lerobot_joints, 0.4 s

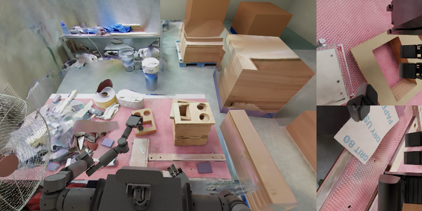R joints -147 90 -114 116 144 -40 -2, 230 -172 68, 36 22 -91, -92 -3 -38, 71, tips -59 -52 145, -79 -134 144, -54 -151 141, -6 -90 64. L joints -127 -89 -43 58 -130 25 -84, 628 127 117, -12 -28 -95, 95 23 -19, 50, tips -57 80 131, -65 136 125, -42 161 129, -11 105 32. Camera -100 -66 1216, 67 3 -74, 5 -100 1
{"right_j1.pos": -146.5, "right_j2.pos": 90.2, "right_j3.pos": -114.3, "right_j4.pos": 116.0, "right_j5.pos": 143.6, "right_j6.pos": -40.4, "right_j7.pos": -1.9, "right_grip.pos": 57, "right_thumb_x.pos": -59.4, "right_thumb_y.pos": -51.6, "right_thumb_z.pos": 145.2, "right_index_x.pos": -79.1, "right_index_y.pos": -133.6, "right_index_z.pos": 144.0, "right_middle_x.pos": -54.2, "right_middle_y.pos": -150.7, "right_middle_z.pos": 141.3, "right_ring_x.pos": -5.7, "right_ring_y.pos": -90.0, "right_ring_z.pos": 63.7, "left_j1.pos": -127.1, "left_j2.pos": -88.5, "left_j3.pos": -42.7, "left_j4.pos": 57.7, "left_j5.pos": -129.5, "left_j6.pos": 25.4, "left_j7.pos": -84.3, "left_grip.pos": 39, "left_thumb_x.pos": -57.2, "left_thumb_y.pos": 79.6, "left_thumb_z.pos": 130.8, "left_index_x.pos": -64.7, "left_index_y.pos": 135.6, "left_index_z.pos": 124.7, "left_middle_x.pos": -42.0, "left_middle_y.pos": 160.7, "left_middle_z.pos": 128.5, "left_ring_x.pos": -11.1, "left_ring_y.pos": 104.8, "left_ring_z.pos": 32.2}

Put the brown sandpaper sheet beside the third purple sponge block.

{"right_j1.pos": -142.6, "right_j2.pos": 89.3, "right_j3.pos": -109.8, "right_j4.pos": 105.0, "right_j5.pos": 144.6, "right_j6.pos": -55.4, "right_j7.pos": -2.1, "right_grip.pos": 60, "right_thumb_x.pos": -59.4, "right_thumb_y.pos": -51.6, "right_thumb_z.pos": 145.2, "right_index_x.pos": -79.7, "right_index_y.pos": -134.4, "right_index_z.pos": 144.3, "right_middle_x.pos": -54.2, "right_middle_y.pos": -150.7, "right_middle_z.pos": 141.3, "right_ring_x.pos": -5.6, "right_ring_y.pos": -90.0, "right_ring_z.pos": 63.9, "left_j1.pos": -127.1, "left_j2.pos": -88.5, "left_j3.pos": -42.7, "left_j4.pos": 57.7, "left_j5.pos": -129.5, "left_j6.pos": 25.4, "left_j7.pos": -84.3, "left_grip.pos": 40, "left_thumb_x.pos": -56.5, "left_thumb_y.pos": 79.7, "left_thumb_z.pos": 130.4, "left_index_x.pos": -64.4, "left_index_y.pos": 135.1, "left_index_z.pos": 124.4, "left_middle_x.pos": -41.7, "left_middle_y.pos": 160.0, "left_middle_z.pos": 128.4, "left_ring_x.pos": -11.0, "left_ring_y.pos": 104.8, "left_ring_z.pos": 32.4}
